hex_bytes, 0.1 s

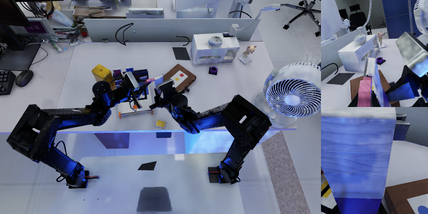R 0 708 479, -48 21 85, 87 -1 50, 32. L -50 631 458, 85 2 52, 50 24 -83, 10. Camera 832, 1 88 48, 100 -1 0

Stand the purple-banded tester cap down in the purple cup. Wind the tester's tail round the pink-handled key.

8128017FF80781F80AB578008008007F87FC656FFF
